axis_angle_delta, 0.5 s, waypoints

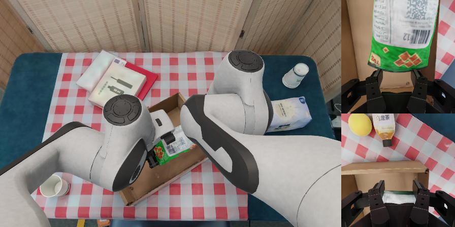R 482 -147 181, -3 8 -100, -87 -50 -1, 50. L 388 47 175, 1 -4 -100, -87 -49 1, 50. Camera 217 -30 869, 40 1 -92, 1 -100 -1

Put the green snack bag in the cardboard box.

right position: 3.2 7.3 -0.5; rotation: -0.15 0.18 0.97 2.6
left position: 2.3 5.5 0.2; rotation: -0.37 -0.38 0.85 3.8; gripper: 5.0
